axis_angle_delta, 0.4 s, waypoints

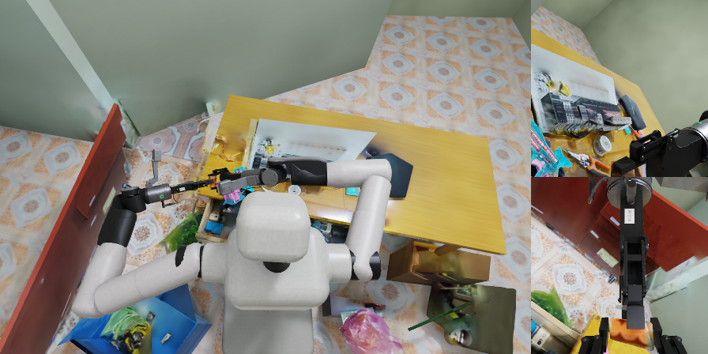R 331 223 833, 15 86 -49, 81 18 56, 42. L 328 244 835, 38 -89 -26, -45 -42 78, 50. Camera -155 39 1829, 45 -1 -89, 1 -100 2

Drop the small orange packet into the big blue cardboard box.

right position: 0.0 0.0 0.0; gripper: 3.5
left position: 0.3 -1.0 -0.3; rotation: -0.07 0.01 -1.00 0.4; gripper: 4.5
